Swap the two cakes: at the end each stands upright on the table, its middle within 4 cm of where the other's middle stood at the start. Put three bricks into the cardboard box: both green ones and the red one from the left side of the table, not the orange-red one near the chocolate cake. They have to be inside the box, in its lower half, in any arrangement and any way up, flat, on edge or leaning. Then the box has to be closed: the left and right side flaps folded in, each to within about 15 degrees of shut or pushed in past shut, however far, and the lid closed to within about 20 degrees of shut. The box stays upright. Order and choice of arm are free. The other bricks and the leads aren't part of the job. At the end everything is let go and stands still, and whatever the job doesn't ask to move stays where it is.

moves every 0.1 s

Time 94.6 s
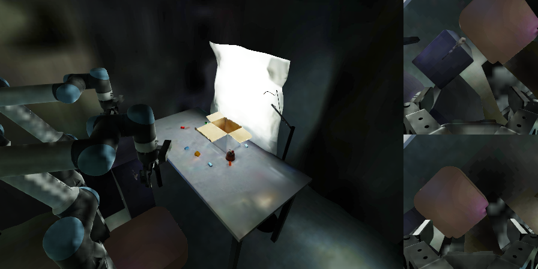C535 R452645382498600500490500400085 L374644484498600500490500400085

R507500507501496496500 L508500506501498496500
R514499514503493493500 L515499512501495493500
R532498532506483484500 L535499529503489484500
R547498547509474476500 L552499543505483476500
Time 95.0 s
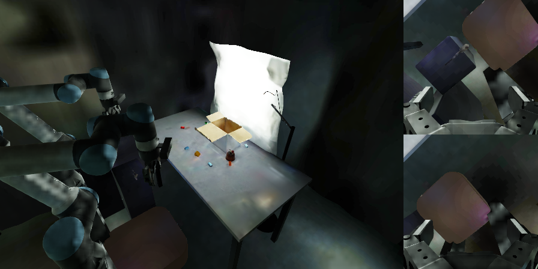C535 R456644385505600502496503400085 L379643487504600501494501400085

R561498562512466468500 L568499557507478468500
R570497572514461463500 L579499566508474463500
R574496578515458460500 L584498572508472460500
R576496581515457458500 L587497575508471459500
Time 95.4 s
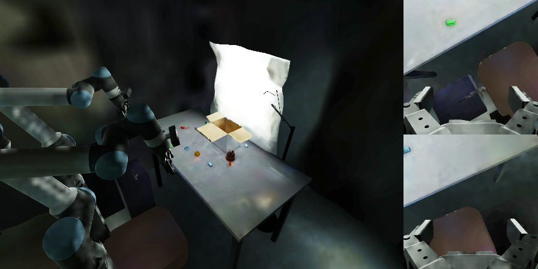C535 R470643399527595516524510403085 L395642499528595509512506401085

R575495581515457458500 L585497575508471459500
R574495580515457459500 L584497574508472460500
R561497567512464465500 L569499561506477466500
R548498554510470472500 L554500549505481473500
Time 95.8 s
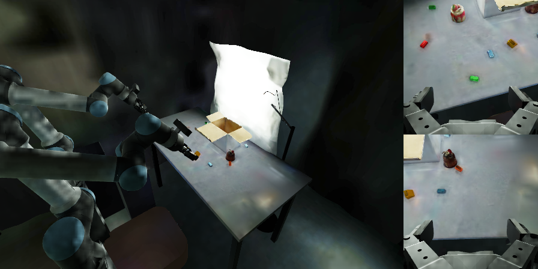C535 R491641420549576544562506421085 L418641519557578527539504408085

R531500535506480481500 L534502533503487482500
R518502521504488489500 L519503520502492489500
R509503511502494494500 L509504511501496495500
R503504505501497498500 L503504505
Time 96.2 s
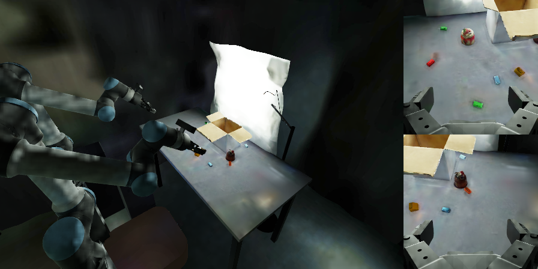C535 R497640427552567553572500430085 L425640525564569534547500412085

R501504502 L500505502
R499504500 L499505501
R499504500 L499504501
R499504499 L499504500
R499504499 L498504500
R499504499 L498504500
R499504499 L498504500
R499504499 L498504500
R499503500 L498504500
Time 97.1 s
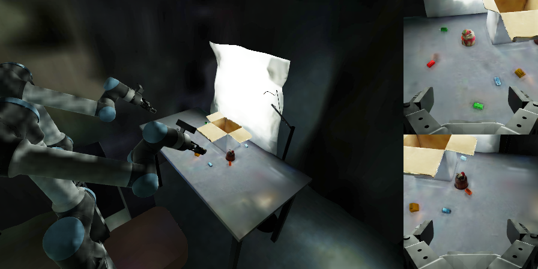C535 R497641427551567554572500431085 L425640525564569534547500412085

R499503500 L499504500
L499503500
L499502500
hold
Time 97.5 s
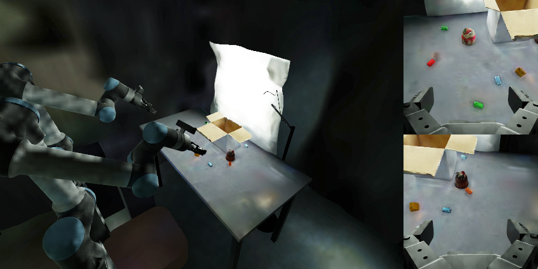C535 R497641427551567554572500431085 L425641525563569534547500412085

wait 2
R505505506 L506505504
R509510512499499500500 L512509508
R522524528499497500500 L529521518500501500500
R534535542499495500500 L545530526500502500500
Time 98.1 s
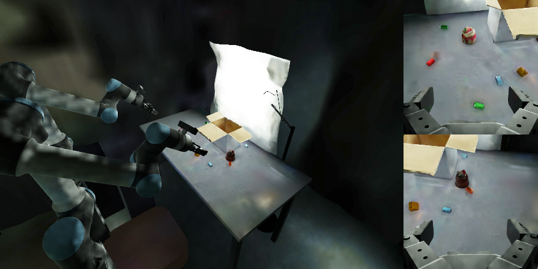C535 R499644430550568554573500432085 L427644527563570534547500412085

R545546556498493501500 L560539535500503500500
R552554565498492501500 L571546540500504500500
R556559570498491501500 L577551544500504500500
R557562573498490501500 L580553546500504500500
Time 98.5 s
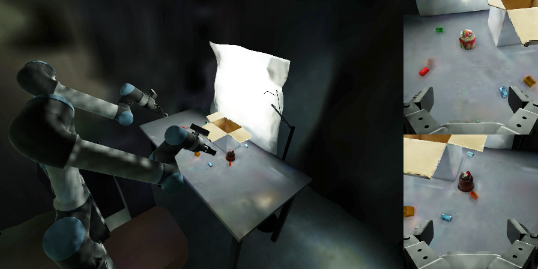C535 R509655442546569556577500436085 L441653535563570532545500411085

R558564574498490501500 L581555547500504501500
R557566574498490500500 L581556547500504501500
R556569573498490500500 L580558547499504501500
R555571572498490500500 L580560547499504500500
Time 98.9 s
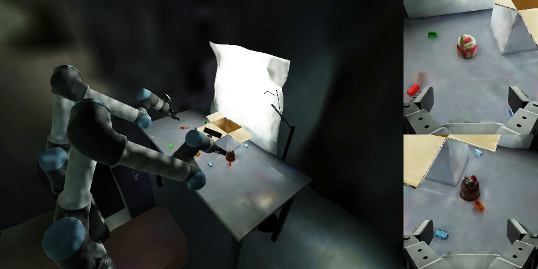C535 R525673461540571558582500443085 L462668547563571530542500409085

R553572569499491501500 L578562546499504500500
R551571567499491501500 L577564545500505500500
R542560555499492501500 L574564543500505500500
R534549545499494501500 L572563541500504501500
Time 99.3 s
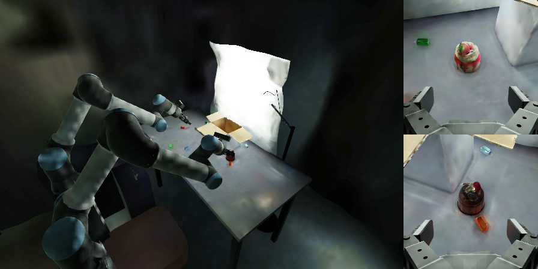C535 R537690476535572560586500449085 L480684558564572527539500408085

R522532530499496500500 L559553534500504501500
R513519519 L547543527
R507510511 L531528518
R503504506 L519517511
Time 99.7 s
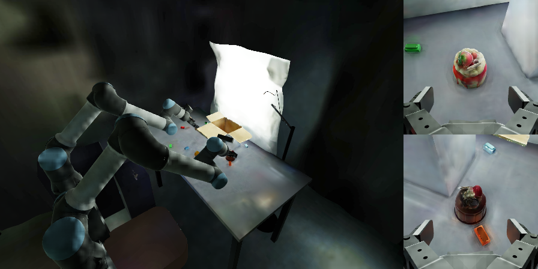C535 R541696482533572560587500451085 L492695565564572526537500407085

R502501504 L511509506
R501500502 L506504503
R501499502 L504502501
L502500501
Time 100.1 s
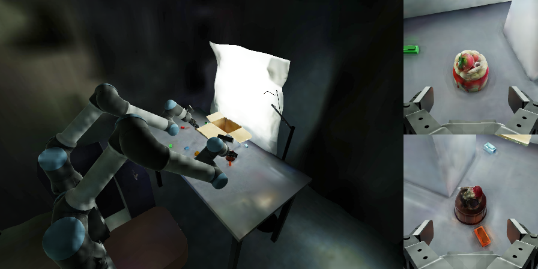C535 R541696482533572561587500451085 L494696566564572525537500407085

R501499502
hold
hold
hold
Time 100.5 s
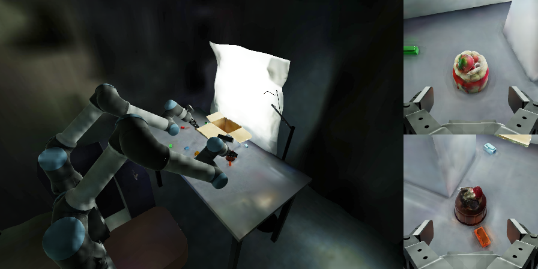C535 R541696482533572561587500452085 L495696566564572525536500407085

hold
hold
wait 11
R503506504 L506506502
R507512510 L512512504
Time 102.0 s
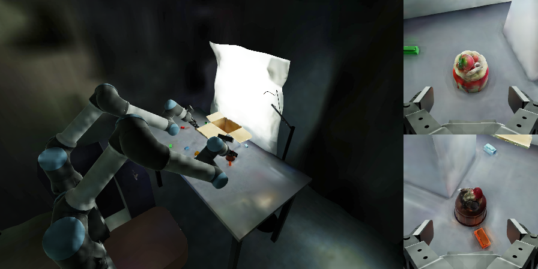C535 R541696483534572560588500452085 L495696566565572525536500407085

R512523520 L523524508
R517532528 L532534511
R520538534 L537541513
R521541536 L539545513
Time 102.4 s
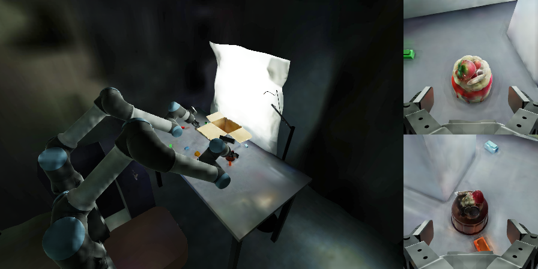C535 R545703488533572560588500452085 L501702569565572525536500407085

R518537533 L535541511
R515532528 L530536509
R511523521 L522528506
R508517515 L516522504
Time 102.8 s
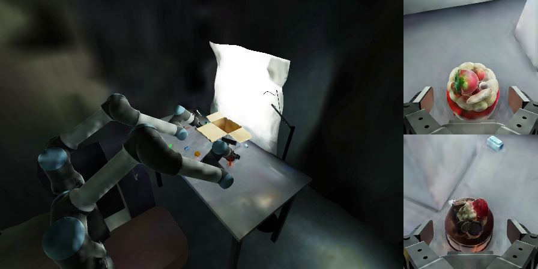C535 R549711495533572560588500452085 L508710572565572525536500407085

R505510510500500500495 L510516501500500500495
R503506506500500500495 L506511500500500500495
R501503504500500500495 L504508499500500500495
R501501503 L503507498
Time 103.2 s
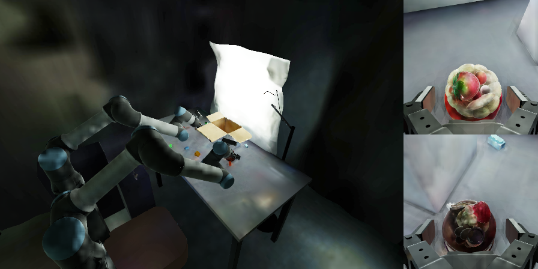C535 R550713497533572560588500452082 L509712572565572526537500407081

R500500502 L502506498
L502505498
L502505498
L502505498
L502505498
L502505498
L502504498
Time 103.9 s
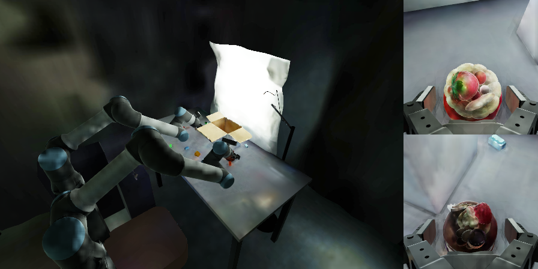C535 R550713497533572560588500452080 L510712572565572526537500407080

L501503499
R500500500500500500490 L501502499499500500490
R500500500500500500490 L500501500500500500490
R500500500500500500478 L500499500500500500478
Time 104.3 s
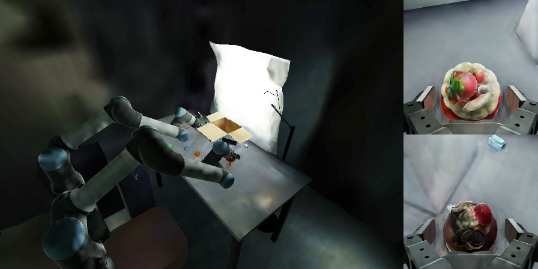C535 R550713497534572560588500452077 L510713572565572525537500407077

R500499500500500500478 L500499500500500500478
R500499500500500500460 L500497500500500500460
R500498500500500500460 L499497500500500500460
R500498500500500500460 L499497500500500500460
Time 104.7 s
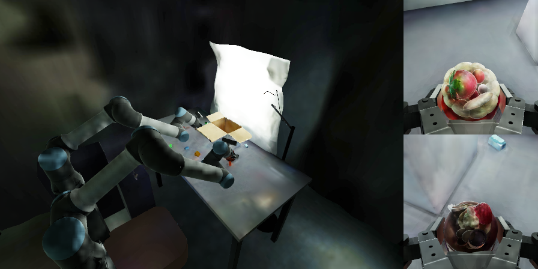C535 R550713497533572560588500452056 L510713572565572525536500407059

R500498500500500500460 L499498500500500501460
R500498500500500500460 L499498500500500501460
R500498500500500500460 L499498500500500501460
R500498500500500500460 L499498500
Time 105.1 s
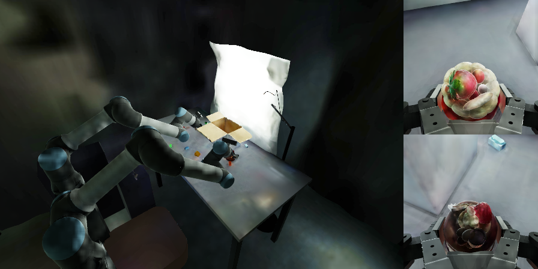C535 R550713497533572560588500452054 L510713572565572526537500407059

L499498500
L499498500
L499498500
L499498500
L499498500
L499498500
L499498500
L499498500
L499498500
L499498500
L499498500
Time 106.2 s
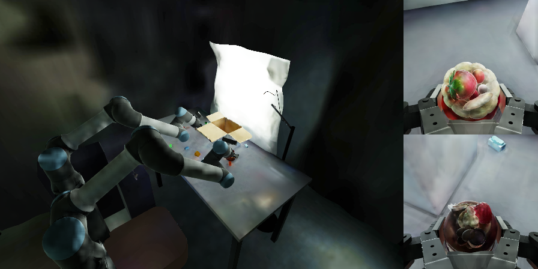C535 R550712497533572560588500452054 L510713572564572525537500407059

L499498500
L499498500
L499498500
hold
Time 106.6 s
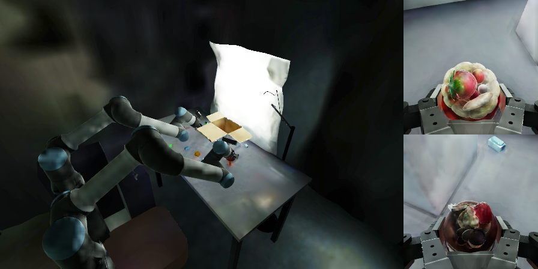C535 R550712497534572560588500452054 L510713572564572525536500407059

hold
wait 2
R500493500
R500485500
R493473493500501500490
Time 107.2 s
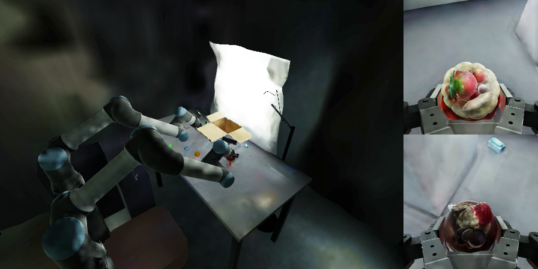C535 R550712497534572560588500452054 L510712572564572525536500407059

R486463486500503500490
R470466464500508500490
R456471444500513500490
R450482424500517500490
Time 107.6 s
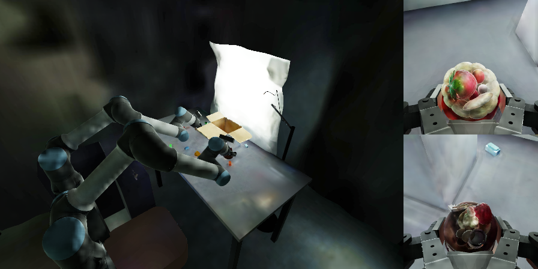C535 R543703491537572559585500447054 L510712572564572525536500407059

R448491409500520500490
R448498400500521500490
R449502394500522500490
R449503392500522500490 L500493501
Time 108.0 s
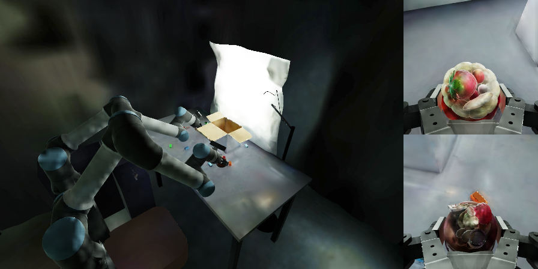C535 R532702471545572553576500435054 L510712572564572525536500407059

R450504391500522500490 L500487501
R457512406500519500490 L493476496500499500490
R465520422500516500490 L486466491500498499490
R476526447500511500490 L464469477500495500490
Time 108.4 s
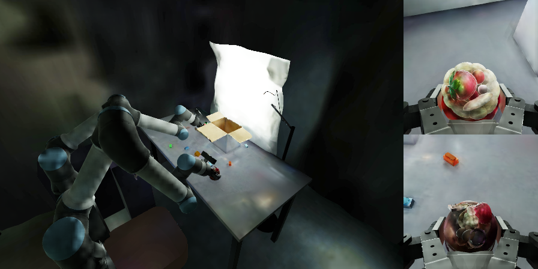C535 R521704447553572544564500423054 L509709572564572526537500407059

R486529467500507500490 L444475464500492500490
R493525482500504500490 L431482452500490500490
R497522490 L422487443500488500490
R499516495 L430491436500488500490
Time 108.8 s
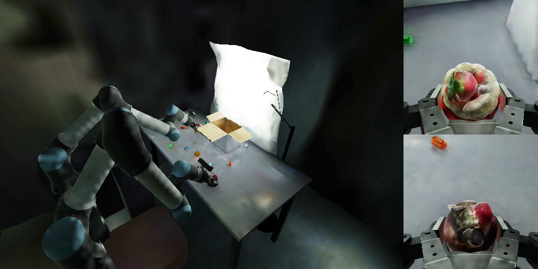C535 R517710439556572541560500420054 L494702561562572531544500410058

R500511497 L440493432500487500490
R500508497500500500531 L462495427500487500490
R500506498500500500531 L481496423500487500490
R497500495500500501531 L507497418500487500490
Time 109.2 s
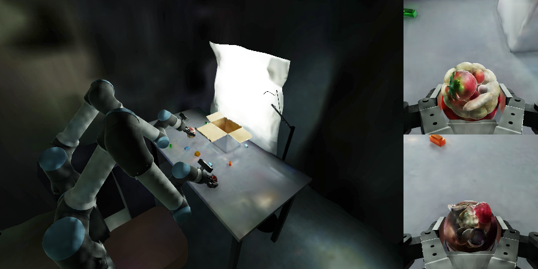C535 R517711439556572541559500420055 L483701545558572537554500416058

R493495493500500501531 L526498414500487500490
R483482486500500501530 L541499411500487500490
R474470480500500501514 L551499409500487500490
R473456470501497499500 L556500407500487500490
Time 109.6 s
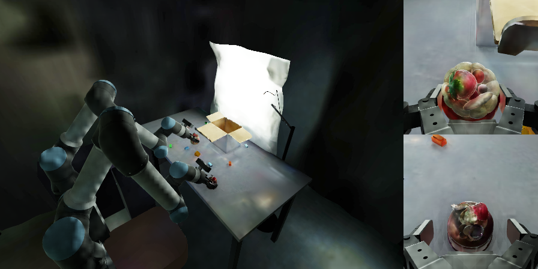C535 R514707436556572541560500420085 L492700524554572544563500422058

R475446463503494498500 L560500407500487500490
R489438453506487496500 L561501406500487500490
R503432446509481495500 L562502406500487500490
R515428440511476493500 L562502408500487500490
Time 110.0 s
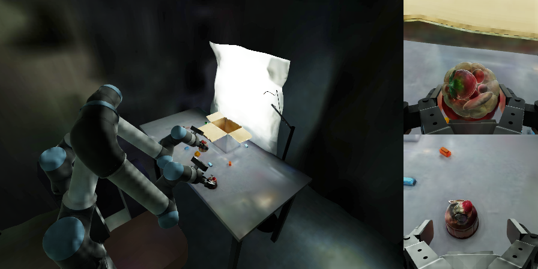C535 R511693426553569549567502426085 L507700502549572549571500430058

R522424436513473492500 L562503410500487500490
R526422433514471491500 L563504427500487500490
R528421432514470491500 L565505443501487501490
R529420431515470490500 L567506474501487501490
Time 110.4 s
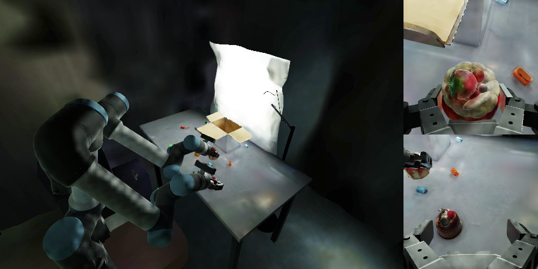C535 R515677413544561565581504441085 L520700485544572554578499437058

R530418431515470490500 L570508500501487501490
R530419432515471490500 L571510528500487501490
R529422435515473491500 L573511548500487500490
R523438449512480492500 L554510544500490500490
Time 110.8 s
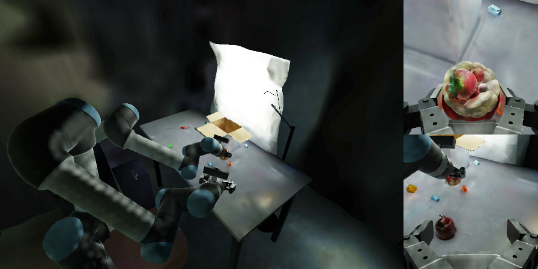C535 R523658396528550582594503466085 L540701488537572559585500447058

R519448458510483494500 L541519539500492500490
R516456465509486495500 L529527531500494501490
R511469476506491496500 L518532521500496501490
R507479484504494497500 L511534514
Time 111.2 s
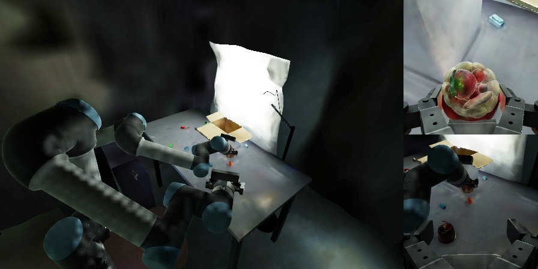C535 R526648387519542588598501478085 L548705495534572561588499452058

R505489491502497498500 L505529508
R503495494 L502523505
R503498496 L500517503
R503499497 L499512502
